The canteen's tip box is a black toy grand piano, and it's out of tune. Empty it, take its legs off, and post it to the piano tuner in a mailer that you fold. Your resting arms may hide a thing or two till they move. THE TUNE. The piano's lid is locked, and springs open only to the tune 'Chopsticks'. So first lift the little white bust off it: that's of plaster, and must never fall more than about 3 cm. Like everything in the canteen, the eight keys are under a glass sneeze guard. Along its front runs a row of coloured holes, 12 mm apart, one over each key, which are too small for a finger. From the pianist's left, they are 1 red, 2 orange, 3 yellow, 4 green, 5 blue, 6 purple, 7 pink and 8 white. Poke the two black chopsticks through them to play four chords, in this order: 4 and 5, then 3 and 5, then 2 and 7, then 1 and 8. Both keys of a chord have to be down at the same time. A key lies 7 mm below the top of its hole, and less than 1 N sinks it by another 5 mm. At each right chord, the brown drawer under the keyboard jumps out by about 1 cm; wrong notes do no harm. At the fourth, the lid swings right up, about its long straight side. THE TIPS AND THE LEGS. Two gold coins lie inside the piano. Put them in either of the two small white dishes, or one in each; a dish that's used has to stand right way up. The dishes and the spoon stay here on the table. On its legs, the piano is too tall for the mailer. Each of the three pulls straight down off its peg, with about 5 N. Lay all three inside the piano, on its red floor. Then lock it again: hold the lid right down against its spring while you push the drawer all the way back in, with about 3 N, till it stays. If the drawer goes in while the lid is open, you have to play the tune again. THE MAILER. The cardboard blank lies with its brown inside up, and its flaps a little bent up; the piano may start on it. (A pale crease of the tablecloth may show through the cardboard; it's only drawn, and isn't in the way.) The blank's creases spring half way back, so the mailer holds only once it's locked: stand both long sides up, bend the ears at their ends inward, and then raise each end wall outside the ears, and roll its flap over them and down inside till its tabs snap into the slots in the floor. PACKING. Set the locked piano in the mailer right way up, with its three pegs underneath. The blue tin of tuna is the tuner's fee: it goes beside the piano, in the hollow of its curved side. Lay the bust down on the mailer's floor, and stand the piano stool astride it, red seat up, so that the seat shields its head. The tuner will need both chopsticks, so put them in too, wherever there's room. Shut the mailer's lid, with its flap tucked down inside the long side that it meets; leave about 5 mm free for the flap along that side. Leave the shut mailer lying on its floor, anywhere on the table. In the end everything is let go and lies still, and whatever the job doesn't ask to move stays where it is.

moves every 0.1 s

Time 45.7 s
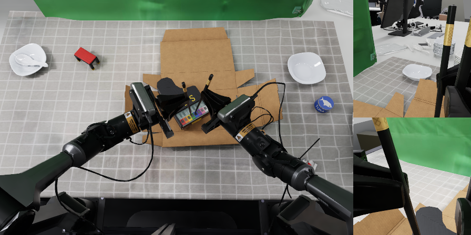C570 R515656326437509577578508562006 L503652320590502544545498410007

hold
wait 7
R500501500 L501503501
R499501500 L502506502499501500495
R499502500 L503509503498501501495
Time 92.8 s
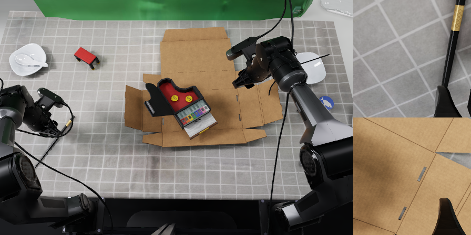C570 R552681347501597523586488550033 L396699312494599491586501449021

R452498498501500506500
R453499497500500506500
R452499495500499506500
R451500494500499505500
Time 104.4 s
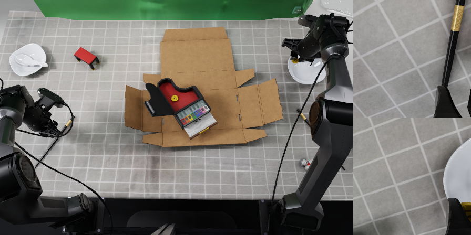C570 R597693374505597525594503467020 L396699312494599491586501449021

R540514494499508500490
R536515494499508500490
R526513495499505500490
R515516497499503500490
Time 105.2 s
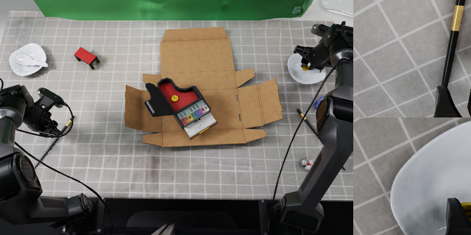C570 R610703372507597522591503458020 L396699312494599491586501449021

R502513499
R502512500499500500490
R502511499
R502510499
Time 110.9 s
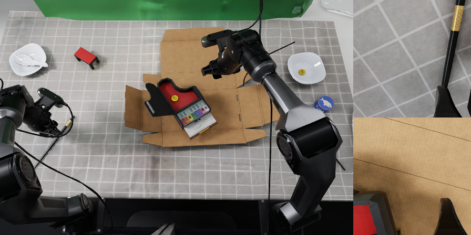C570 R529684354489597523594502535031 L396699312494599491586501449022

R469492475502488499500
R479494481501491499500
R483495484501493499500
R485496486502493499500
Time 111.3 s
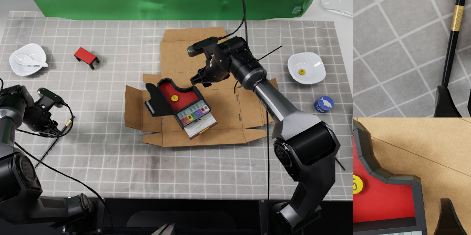C570 R522683348487597522590502544031 L396699312494599491586501449022

R486497486501494499500
R487497488502494499500
R489497490502495500500
R491497492502496500500
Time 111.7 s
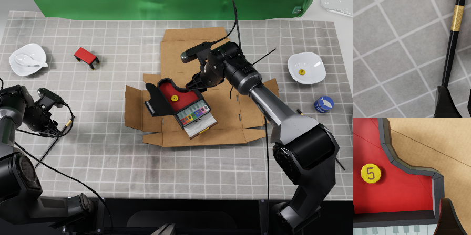C570 R518684345487597521587501549031 L396699312494599491586501449022

R492496493502496500500
R492496493501496500500
R492496493501496499500
R493496493501497500500
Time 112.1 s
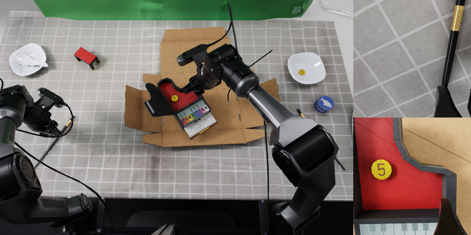C570 R516684343486597521585501552031 L396699312494599491586501449022

R495496495
R498496497
R499496497
R499496497
R499496497
R499496498
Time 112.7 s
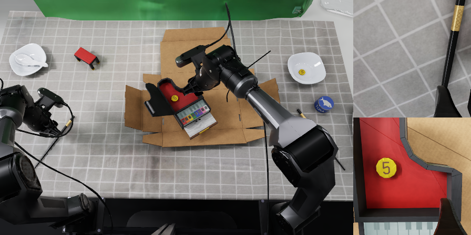C570 R515684342486597521585501553031 L396699312494599491586501449022

R499496498
R499497498
R499498498
R499498499
R499498499
R499497499
R499497499
R499498499
R499498499
R499497499
R499497499
R498507501500499498500
R497515502498499497500
R497519502497499497500
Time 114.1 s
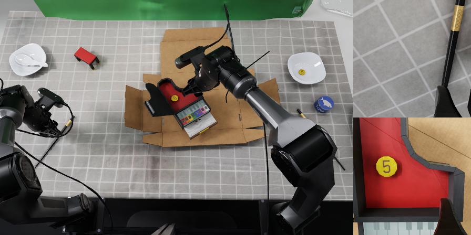C570 R515686342487597519585501553031 L396699312494599491586501449022

R497520503497499497500
R497516504
R497513504
R496510504
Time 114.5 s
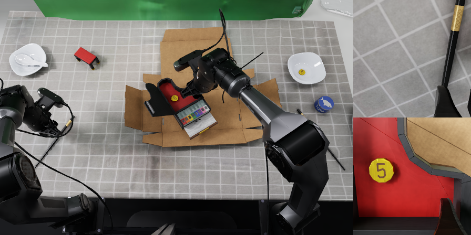C570 R514690343489598517585501553031 L396699312494599491586501449022

R497509503
R498511502
R499513501
R499513501499499499500
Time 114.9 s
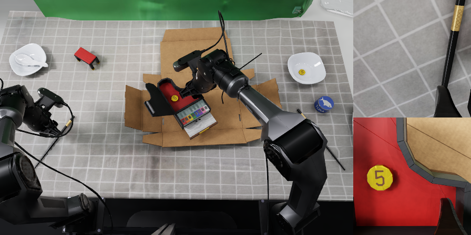C570 R514692344488598518585501553031 L396699312494599491586501449022

R499510500
R499507500
R499505500499500499468
R498504499499500499468
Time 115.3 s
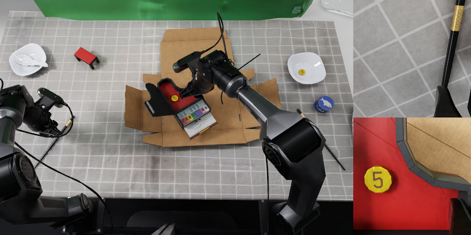C570 R514694344489598517584500554016 L396699312494599491586501449022

R498504499499500499483
R499503500500500499490
R499503500500500499490
R499503500500500499490
R499503500
R500503500
R500503500
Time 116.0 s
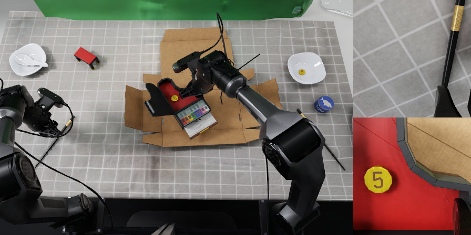C570 R514694344489598517584500554010 L396699312494599491586501449022

R499503500
R499503500
R500503500
R500503500
R500503500
R500503500
R499503500
R500503500
R500503500
R500503500
R501491498
R502480496501500501490
R503470494
R503461493503500502490
R492453487505494504490
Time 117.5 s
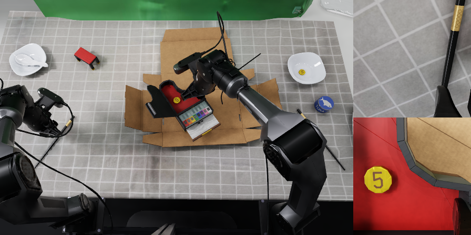C570 R515692341492599515584499555010 L396699312494599491586501449022

R479447483508487507490
R470451478509482508490
R468457472507479507490
R470465467505478506490
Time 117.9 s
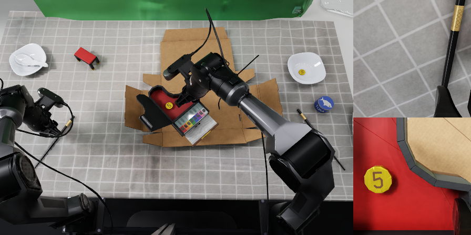C570 R508682335485597518571498570010 L396699312494599491586501449022

R473471463504478505490
R476476461503478505490
R478478461502478504490
R480480461502478504490
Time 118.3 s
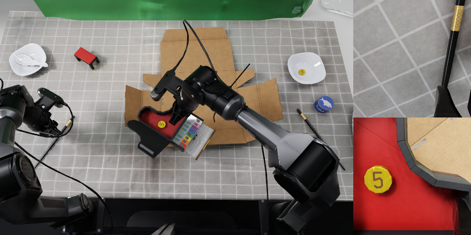C570 R500680323481597514551497586010 L396699312494599491586501449022

R481482461502478504490
R485486460501478503490
R486488460501478503490
R489491460500479502490
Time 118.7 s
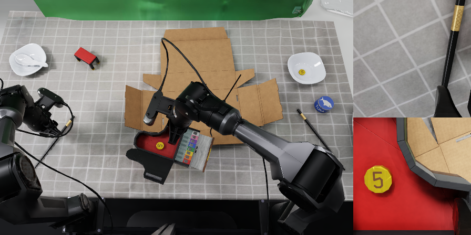C570 R496681310481598508528497596010 L396699312494599491586501449022

R490494460500479502490
R493498465499481501490
R495501471499484501490
R496500477499488502490
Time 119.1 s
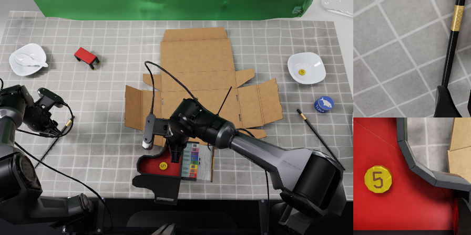C570 R495685301484599502508499600010 L396699312494599491586501449022

R496497483499491503490
R496496490500495504490
R496496494500498504490
R496497497500500505490
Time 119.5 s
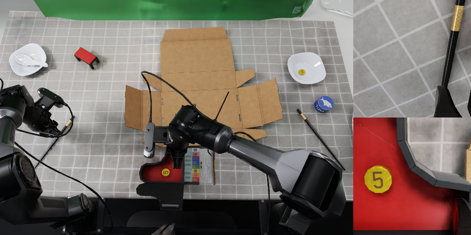C570 R496689297485599500501500600010 L396699312494599491586501449022

R495494498500500505490
R495495498500500504490
R495495498500500504490
R496498498500501504490
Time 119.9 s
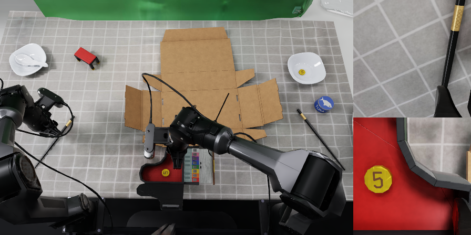C570 R495690297484599501501499600010 L396699312494599491586501449022

R496499498500501504490
R496498498500501503490
R496494498499500503490
R496492498499500503490
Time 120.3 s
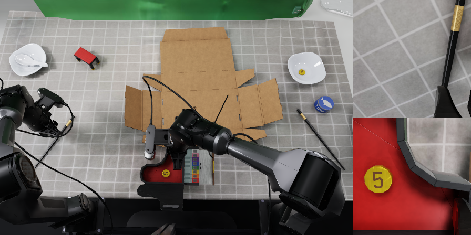C570 R495693297484599501500499600010 L396699312494599491586501449022

R496491498500501504490
R496490498500501504490
R496490498500501504490
R496490498500501503490
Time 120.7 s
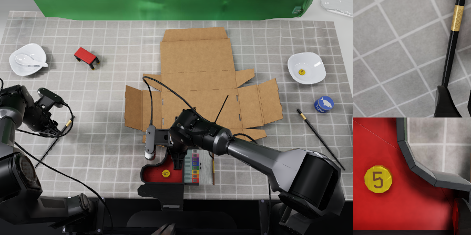C570 R495693297484599501500499600010 L396699312494599491586501449022

R496489498499501503490
R496489498499501504490
R496489499500501504490
R496489498500501503490
R496489498500501503490
R496489499500501503490
R496489499500501503490
R496489499500501504490
R496497499500501504490
R496504499500501503490
R496505499500501503490
R497504499499501503490
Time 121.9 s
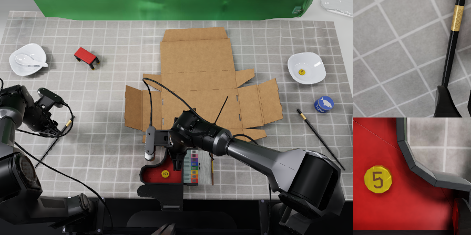C570 R495694297483598501499499600010 L396699312494599491586501449022

R498504499
R498503498
R498503498499502501516
R498503498499502501516
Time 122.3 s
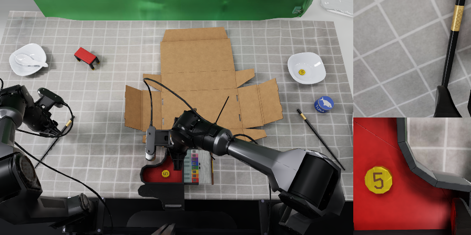C570 R495695297482598501499499600018 L396699312494599491586501449022

R498502498499502501512
R499500498
R500499498
R500499498
R501490498
R502480497
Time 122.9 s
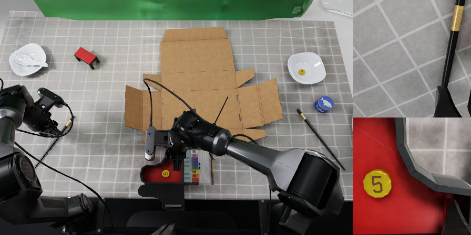C570 R494695297482598501500499600025 L396699312494599491586501449022

R503472497
R503466498
R500472495499509501500
R498481491498517501500
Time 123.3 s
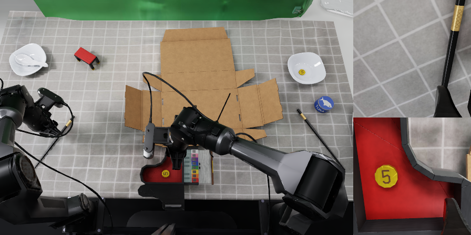C570 R495689297482598501502500600025 L396699312494599491586501449022

R497487488498523500500
R496489488498524500500
R496489488499525501500
R496488488499526501500
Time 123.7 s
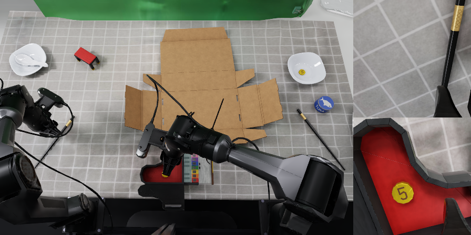C570 R493688292484599504530501595025 L396699312494599491586501449022

R496488488499526501500
R497489489499526501500
R497488489499526502509
R497488490499526502509
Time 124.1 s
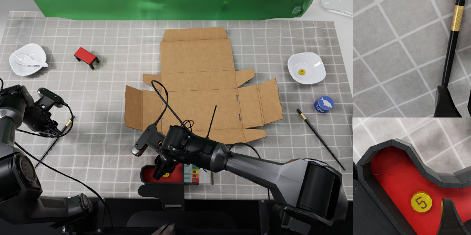C570 R491687288486599507553502585029 L396699312494599491586501449022

R497488490500526503500
R497488490500526503500
R497488489500526503500
R497489489500526503500
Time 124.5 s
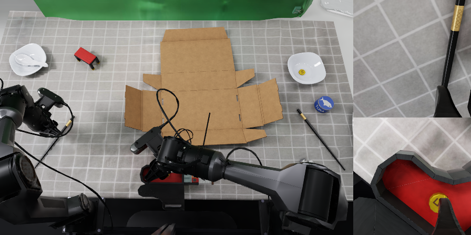C570 R490686284487599511576503564033 L396699312494599491586501449022

R497489490500525504500
R498489490500525504500
R498489490500526505500
R498489490500526505500
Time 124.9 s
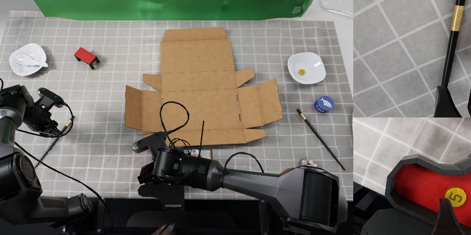C570 R488685280488598515591505541033 L396699312494599491586501449022

R498490491500525505500
R498491492500523504500
R499491494500518504500
R500494495500516503500
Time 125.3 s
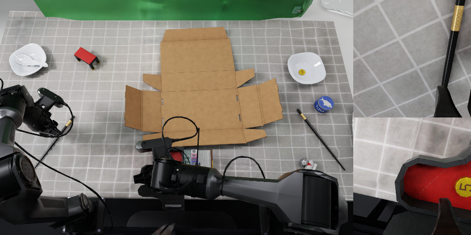C570 R487685277488598518598508519033 L396699312494599491586501449022

R500497496500515503500
R500499496500515503500
R501500497500512502500
R502500498500507501500
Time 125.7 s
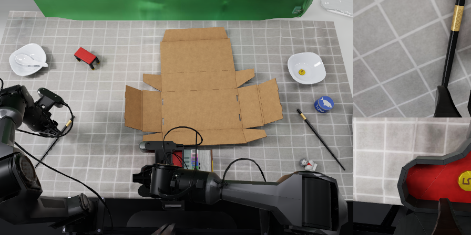C570 R486685276488597520599511506033 L396699312494599491586501449022

R502499499500504500500
R502499500
R502499500
R502499500
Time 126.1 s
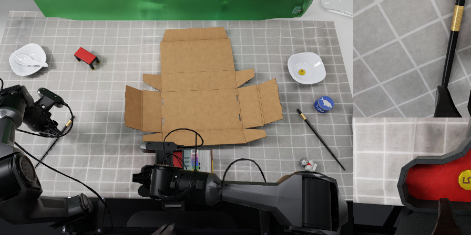C570 R486685275488597520599511503033 L396699312494599491586501449022

R502499500
R502499500
R502499500
R502499500
hold
R503509503500500497500
R506517505500501494500
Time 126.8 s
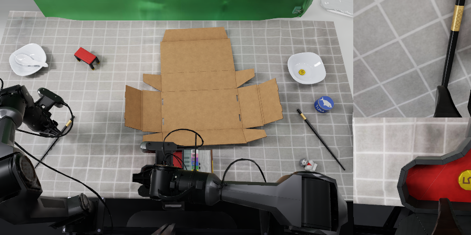C570 R486686275489597520599510503033 L396699312494599491586501449022

R507522506500501492500
R506518505499501494500
R505515505499501495500
R504513505499501496500
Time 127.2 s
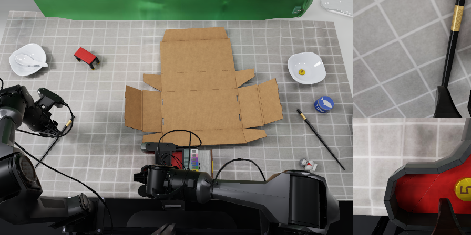C570 R487691276495598520600504502033 L396699312494599491586501449022

R503513504500501497500
R502512504500501497500
R502510503
R501509504
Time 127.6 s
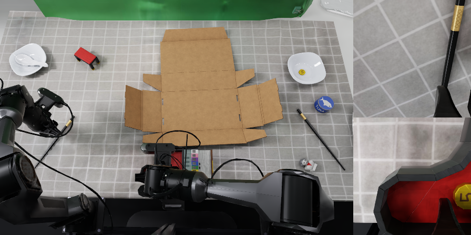C570 R488694277499598519600500502033 L396699312494599491586501449022

R501509504
R501510504
R501508503
R501505503
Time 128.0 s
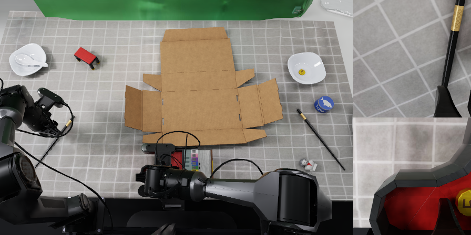C570 R488697277500598519600500502033 L396699312494599491586501449022

R501503503
R501502503
R501502502
R501502502
R501502502
R501502502
R501502502
R501501502
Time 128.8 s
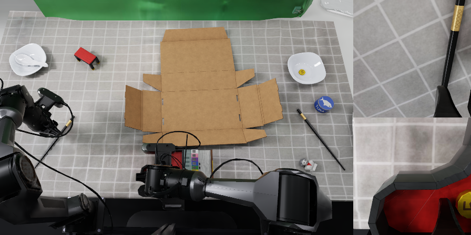C570 R488697277500598519600500502033 L396699312494599491586501449022

hold
hold
hold
R500500501500500499476
